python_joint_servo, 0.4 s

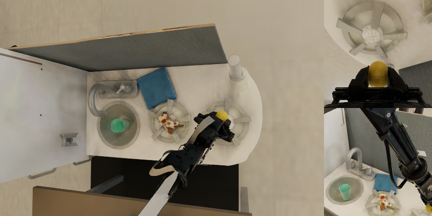R joints -29 30 25 -1 7 3, 336 -191 107, 41 -25 -88, 50 87 -1, 30. Camera 353 -245 732, 2 31 -95, 2 -95 -31
arm.servo_j([-0.505, 0.520, 0.441, -0.019, 0.114, 0.051])
arm.gripper.move(0.030)

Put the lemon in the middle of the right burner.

arm.servo_j([-0.534, 0.673, 0.432, 0.011, -0.018, 0.011])
arm.gripper.move(0.018)
